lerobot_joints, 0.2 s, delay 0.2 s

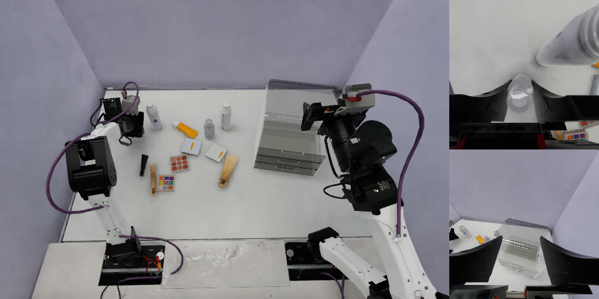R joints 19 47 68 -17 12 -3, 286 -248 438, 99 9 7, 9 -99 5, 86. L joints 10 115 76 -9 14 14, 493 359 45, 69 -12 -72, -17 -99 0, 45. Camera -156 15 940, 52 -2 -85, -2 -100 1
{"right_j1.pos": 18.5, "right_j2.pos": 47.0, "right_j3.pos": 68.4, "right_j4.pos": -17.0, "right_j5.pos": 12.1, "right_j6.pos": -2.9, "right_grip.pos": 100, "left_j1.pos": 9.7, "left_j2.pos": 114.5, "left_j3.pos": 75.7, "left_j4.pos": -8.6, "left_j5.pos": 14.1, "left_j6.pos": 14.4, "left_grip.pos": 52}

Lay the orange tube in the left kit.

{"right_j1.pos": 18.5, "right_j2.pos": 47.0, "right_j3.pos": 68.4, "right_j4.pos": -17.0, "right_j5.pos": 12.1, "right_j6.pos": -2.9, "right_grip.pos": 100, "left_j1.pos": 9.8, "left_j2.pos": 113.6, "left_j3.pos": 75.3, "left_j4.pos": -8.4, "left_j5.pos": 14.4, "left_j6.pos": 14.3, "left_grip.pos": 77}
